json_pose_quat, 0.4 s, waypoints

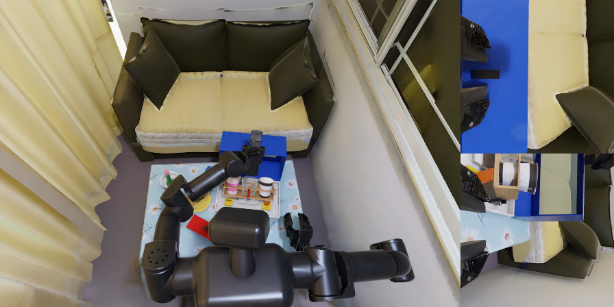R 310 -284 148, 93 -8 -37, -8 -100 -1, 37. L 618 -111 266, 76 -13 -64, -16 -99 0, 33. Camera -143 45 1392, 54 -3 -84, -5 -100 1
{"right": {"position": [0.310, -0.284, 0.148], "rotation": [0.021, 0.826, -0.037, 0.562], "gripper": 0.037}, "left": {"position": [0.618, -0.111, 0.266], "rotation": [0.036, 0.903, -0.072, 0.421], "gripper": 0.033}}

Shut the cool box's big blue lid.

{"right": {"rotation": [0.021, 0.827, -0.037, 0.561], "gripper": 0.038}, "left": {"position": [0.636, -0.113, 0.250], "rotation": [0.032, 0.904, -0.072, 0.420], "gripper": 0.029}}
